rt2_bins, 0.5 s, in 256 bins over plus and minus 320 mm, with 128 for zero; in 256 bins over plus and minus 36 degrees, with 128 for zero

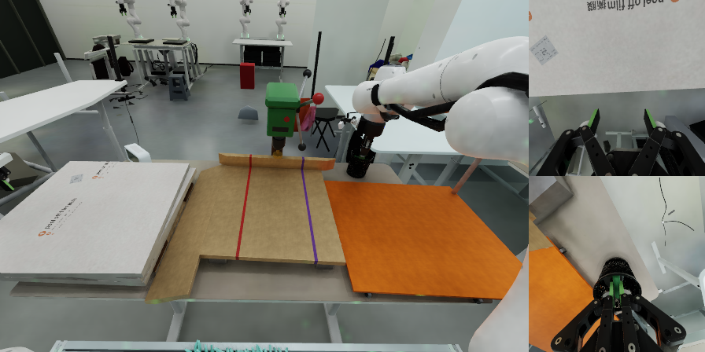R 694 -415 80, 0 -1 -100, 90 -44 0, 14. L 391 754 103, 0 -10 -99, -100 4 0, 82. Camera -72 8 576, 79 -3 -62, -1 -100 3

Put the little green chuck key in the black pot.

0 128 128 126 128 128 128 166 128 128 128 128 128 128 0
